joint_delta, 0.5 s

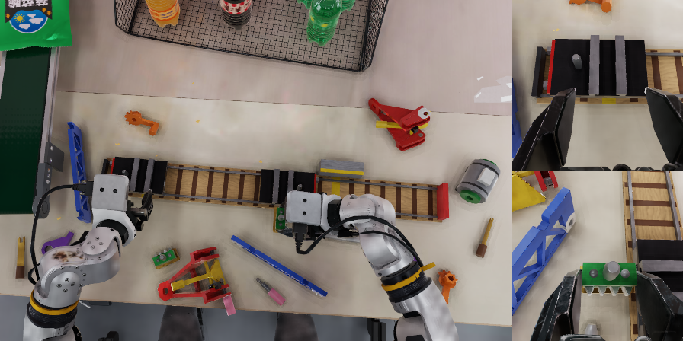R joints -32 -50 25 -7 15 26 70, 267 -73 57, 3 71 -70, 100 -4 0, 38. L joints -16 43 10 -29 -96 72 56, 300 192 75, 72 -4 -69, -4 -100 1, 51. Camera 139 -29 850, 26 1 -97, 3 -100 0

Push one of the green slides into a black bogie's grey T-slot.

R494502503513493495502462 L500500500500500500500501
